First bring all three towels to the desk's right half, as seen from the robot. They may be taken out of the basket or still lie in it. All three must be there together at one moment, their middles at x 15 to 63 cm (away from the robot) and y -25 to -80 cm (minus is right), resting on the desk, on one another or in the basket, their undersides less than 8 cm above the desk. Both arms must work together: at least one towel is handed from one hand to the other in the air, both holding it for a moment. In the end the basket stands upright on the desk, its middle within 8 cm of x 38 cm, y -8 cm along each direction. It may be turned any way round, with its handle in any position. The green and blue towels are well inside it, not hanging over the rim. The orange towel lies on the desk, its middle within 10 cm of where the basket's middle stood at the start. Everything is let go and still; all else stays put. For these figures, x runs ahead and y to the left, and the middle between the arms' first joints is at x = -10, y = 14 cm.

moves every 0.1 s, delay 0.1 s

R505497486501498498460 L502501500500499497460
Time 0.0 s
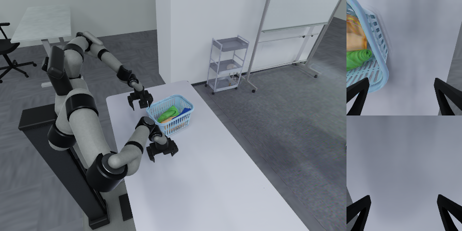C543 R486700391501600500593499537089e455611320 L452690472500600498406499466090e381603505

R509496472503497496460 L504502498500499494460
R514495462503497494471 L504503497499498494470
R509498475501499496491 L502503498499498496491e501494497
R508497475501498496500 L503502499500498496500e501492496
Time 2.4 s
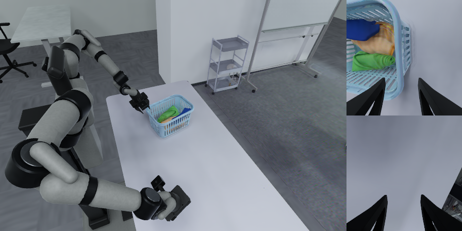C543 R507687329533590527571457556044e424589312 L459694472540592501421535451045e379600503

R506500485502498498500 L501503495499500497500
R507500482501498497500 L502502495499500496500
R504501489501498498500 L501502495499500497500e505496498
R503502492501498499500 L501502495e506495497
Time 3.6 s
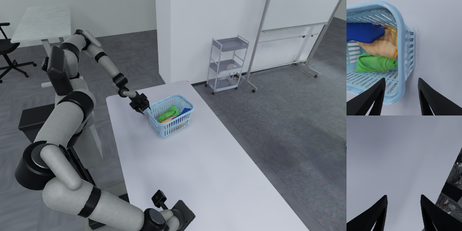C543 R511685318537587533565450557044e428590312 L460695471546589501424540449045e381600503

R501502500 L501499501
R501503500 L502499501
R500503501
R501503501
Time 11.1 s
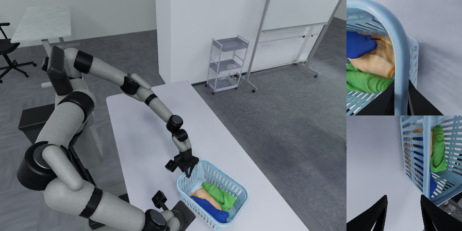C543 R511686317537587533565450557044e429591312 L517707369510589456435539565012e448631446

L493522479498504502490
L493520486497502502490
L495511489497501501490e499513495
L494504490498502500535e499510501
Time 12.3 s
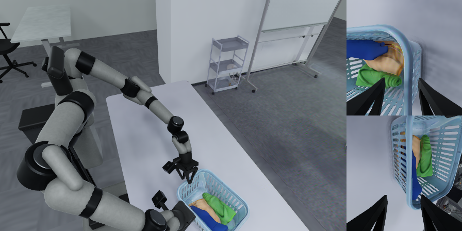C543 R511686317537587533565450557044e429591312 L514701364507587451441543568045e448633447

L498469526
L499481515
L501496509
L498505503
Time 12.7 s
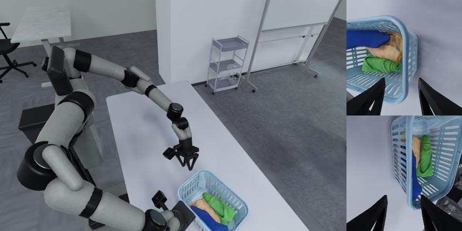C543 R511686317537587533565450557044e429591312 L515690372508587452441543568045e447627456

L497506503
L497505503
L498505502
L499503501
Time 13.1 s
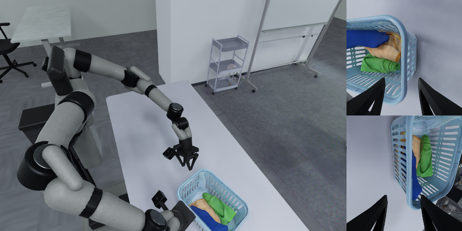C543 R511686317537587533565450557044e429591312 L514690372508588452440542568045e447627456

L499502500
hold
hold
hold
R506512505 L501495505501495503527
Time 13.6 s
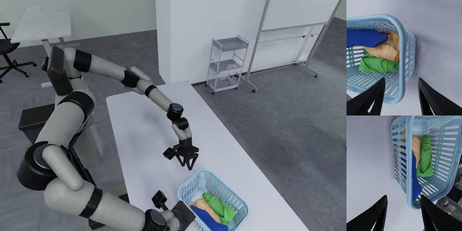C543 R511686317537587533565450557044e430591312 L514691373507588453440542568045e447627457

R513525511 L503489510501490506527
R515532516 L504486512500489505515
R515531517 L507484514500488505500
R516530515 L507484515501488506500
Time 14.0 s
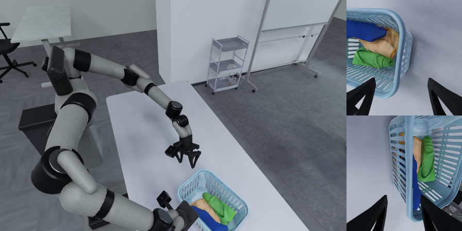C543 R515695322536587534565450557044e436596312 L514689376505589454428535560072e446625459

R515528514 L507484514501489505500
R513529514 L506482514501488506500
R512528512 L506482515500487506500
R509523509 L507484513500489504500
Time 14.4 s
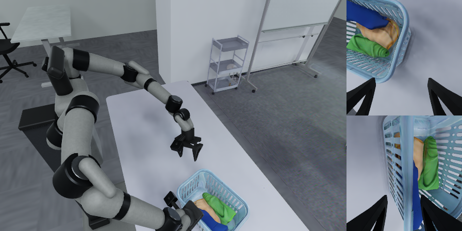C543 R521706326537587533565450557044e443603313 L516684381504590456415526546072e446622461

R504512506500499499460 L504491507500495502500
R503503501500500499460 L503495502
R502499499500500499471 L502496500
R501500498499500500490 L502496499
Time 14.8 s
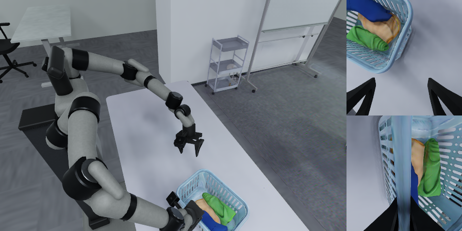C543 R523710329537586534564449558011e446607314 L517682384504590457411523540072e445620462

R500500498499500500490 L502496499
R500500498500500500490 L502496499
R501492498 L501497499
R500487498 L501498499
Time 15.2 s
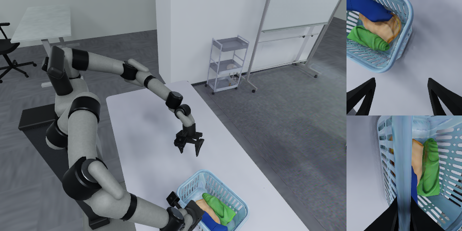C543 R523710329537586534564449558011e446607314 L517681384504590457411524540072e445620462

R499485499
R501487499
R502487502
R503486504
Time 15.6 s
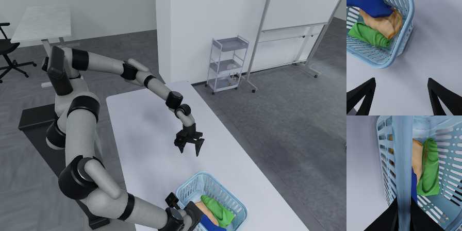C543 R521708326535588532565452559011e444605313 L517681384505590457411524540072e445620462

R504485503
R505485503
R505486504
R505486505
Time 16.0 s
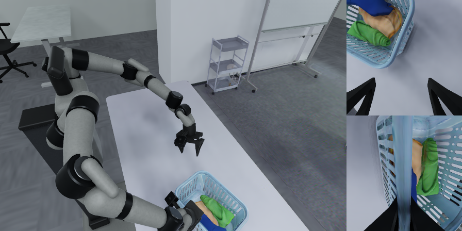C543 R521706326535588532565453559011e444604313 L517681384505590457411524540072e445620462

R505486504
R504486503
R505489503
R505490504
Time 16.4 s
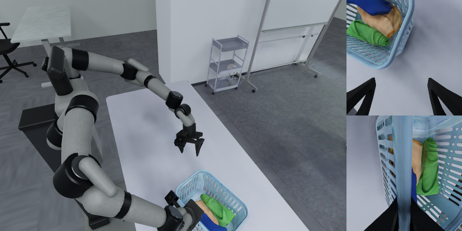C543 R521704326535588532565453559011e443603313 L517681384505590457411524540072e445620462

R504492504
R504492505
R504492505
R505492504
R504493502
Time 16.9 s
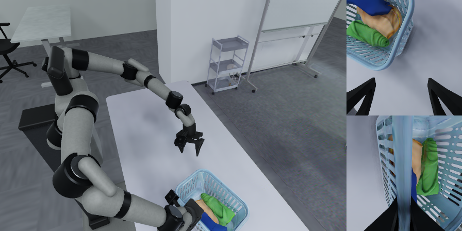C543 R521703327535588533565452559011e442602313 L517681384505590457411524540072e445620462

R503495501
R502497501
R502498502
R501499501
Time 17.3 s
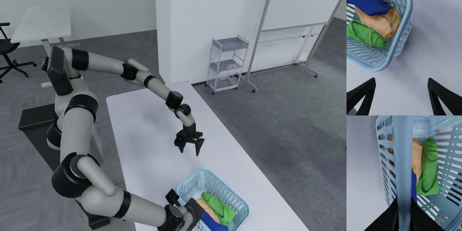C543 R522702327536587533565451558011e442602313 L517681384505590457411524540072e445620462

hold
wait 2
R497500512 L502500507501494503500
R493500523 L504500514501487507500
R490501533 L504499514501486508500
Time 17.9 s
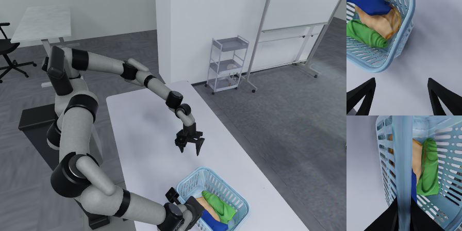C543 R522701329537587533565450558011e442602313 L518681384505590457410523538072e445620462

R489501532 L503501514501489507500
R490500532 L502501513500490507500
R493500519 L501500508500493504500
R493500519499501500490 L501501508501493504500
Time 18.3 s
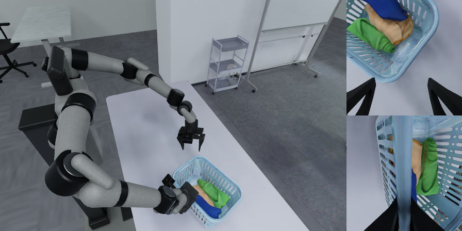C543 R518701345536586535564450558011e439599313 L520680390503591459403513521072e445619462

R491501525 L502501510501491506500
R488502534 L503500511500489506500
R492501525 L501500507500493504500
R493502522 L501501506500494504500
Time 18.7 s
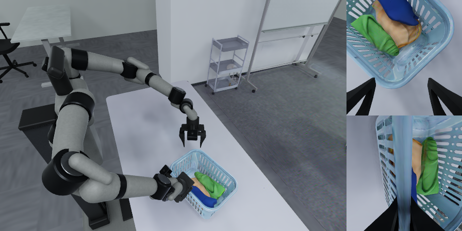C543 R515701355537586534565450557011e439599313 L521681395502592460401506509072e445618462

R491502528 L502500508500491505500
R487502538 L502500511500489507500
R491502529 L500500504500494504500
R492502525500500501490 L500500504500494504500
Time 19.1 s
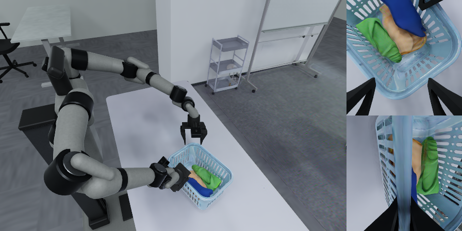C543 R512701365537586533565450557011e439599313 L522681399501592460400500497072e446618462

R490503528 L501500506500492506500
R487502536 L502499509500490506500
R489502530 L501500504500494504500
R491504526 L501500504500494504500
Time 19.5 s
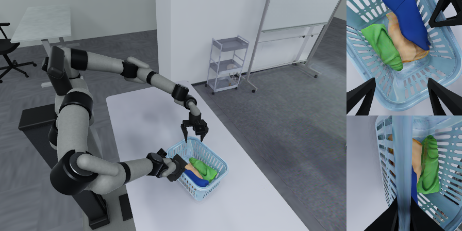C543 R509701376538587533566450556011e442601314 L523681402500592461401494486072e446617461

R491507528 L501500507500491506500
R488508534 L501499508500490507500
R488517528 L502500510501488508500
R493530510 L503499511501486509500
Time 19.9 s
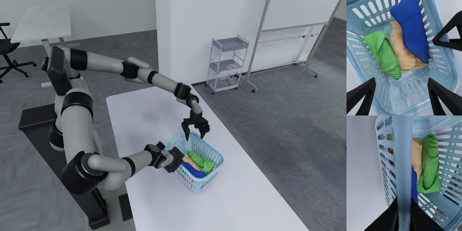C543 R507702385539586532566450556011e446604316 L524681406498592461404488475072e447617459

R497527501 L503499512500485509500
R497519498 L503500512500485509500
R497510500499500500535 L502500512500485509500
R497508501499500501535 L503500511500485509500
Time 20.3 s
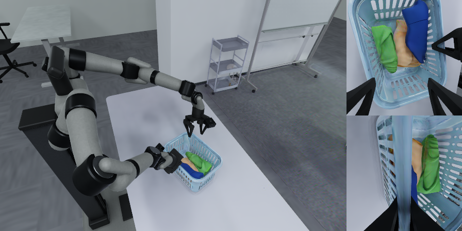C543 R506709388538586534566449556014e450609317 L526681413495592461416475452072e448615453

R497507500499499501528 L502499505501492505500
R496507499498499501508 L499500498
R490495493 L498499494
R484482490 L498499497
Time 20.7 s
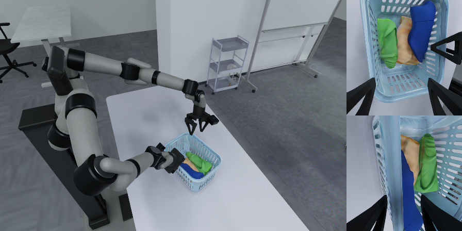C543 R507708389539586534565448555044e450609317 L527681416494592461423470443072e449613448

R481474484 L498500498
R489483488
R491485484499501504540 L495508492
R489481481500501508540 L491514484
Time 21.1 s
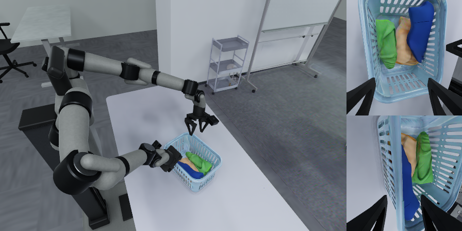C543 R503699385540585533565448555045e443602314 L527681415493592461423470444072e449613448

R493481480500502507531 L492514485
R499484480501504511512 L491518485
R498488479502505518500 L490520481
R504488474501506517500 L487522478
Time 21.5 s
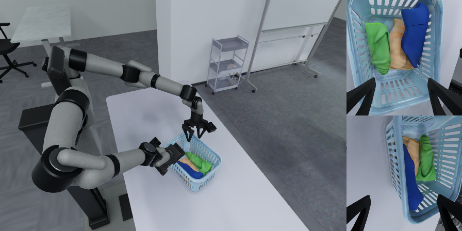C543 R501690379527589536574456552089e434595313 L523686407493592461422471444072e449617449

R504493475501505515500 L489518482
R500496482501504513500 L492515486
R499501488500502508500 L495509491
R498502490500501507500 L495507491
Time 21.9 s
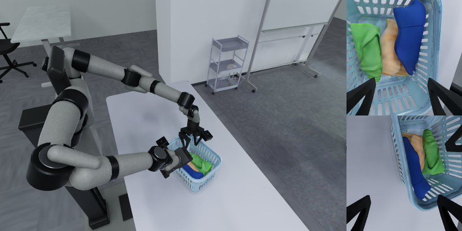C543 R503685372515591538583468545089e432592312 L520692402493592461423470444072e449622450

R497501490500502508500 L496507491
R499501489499502508500 L495508491
R497503491499501507500 L496506491
R497503492500501506500 L497505493
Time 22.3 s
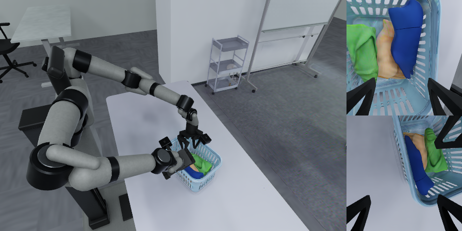C543 R504683369509592539587474543089e432592312 L518695399493592461423470444072e449625449

R495504494500500505500 L497505494
R497504494499500505500 L497505495
R497504493499501505500 L497504494
R497504493500501505500 L497504494
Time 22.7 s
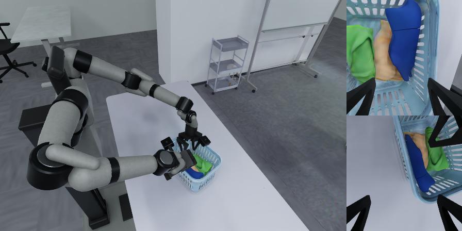C543 R505681368506592540588476542089e432592312 L518696398493592461423470444072e449626449

R495505495500500505500 L497504495
R496506496499500504500 L498503497
R495507498499499503500 L499501498
R495507498 L500501498
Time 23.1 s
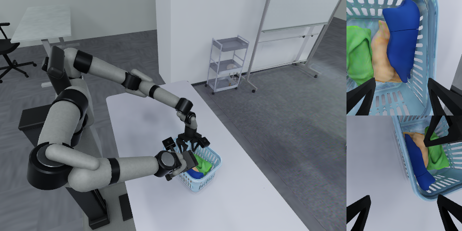C543 R506680366504591540589478540089e432592312 L517697397493592461423470444072e449627449

R495507498 L499501498
R495507498 L499500497
R496505498 L499501499
R497504499
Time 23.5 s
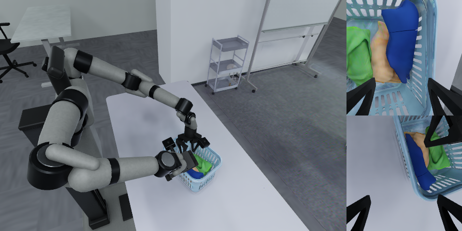C543 R505681366504592540589479541089e432592312 L517697396493592461423470444072e449627449

R498503500
R499502500
R499502499
hold
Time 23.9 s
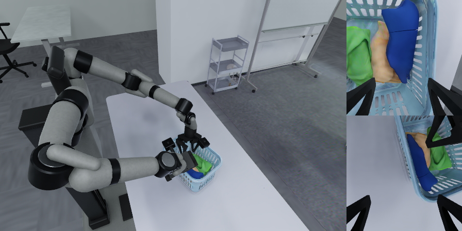C543 R505681366503592540589480541089e433592312 L517697396493592461423470444072e449627449

hold
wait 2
L498514497
L496529494
L494538490499502501500
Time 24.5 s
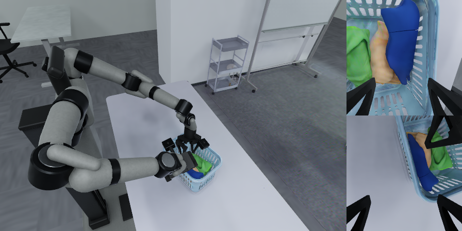C543 R505681366502592540589480541089e433592312 L516698396493592461423471444072e449628449

L498523494
L498520493
L499526493
L497527493
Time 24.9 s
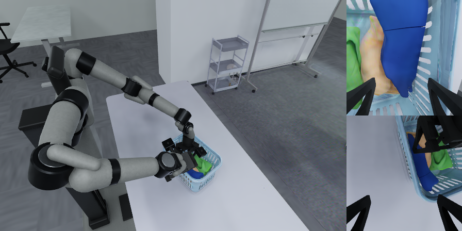C543 R505681366502592540589480541089e433592312 L514711393491592461423469445072e449634445

L497528497
L498528495
L498518495500501499460
L499506496499501499460
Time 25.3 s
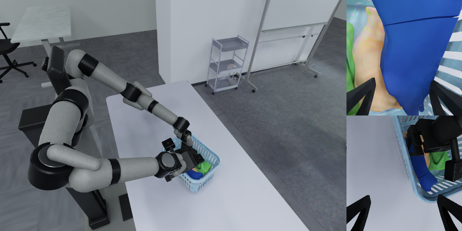C543 R505681366502592540589480541089e433592312 L513722392491592462423470445072e448638442

L502499497499501499460
L502500499500501499460
L502500499500501499460
L502499499499501499460
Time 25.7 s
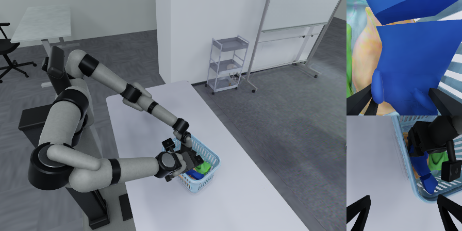C543 R505681366502592540589480541089e433592312 L512724392491592462422470445054e448639441

R501496504504500503500 L502485501
R502492507508501505500 L503470503
R503490509510501506500 L505463504
R502490511511500507500 L505465507
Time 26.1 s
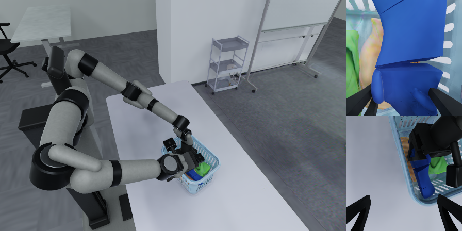C543 R505680367499589546590481539089e434592313 L514716390493592461421471447054e448637444

R502491511511500507500 L502465508
R502491510510500506500 L503465508
R501491510511500506500 L503464509
R502490510511501507500 L500463510
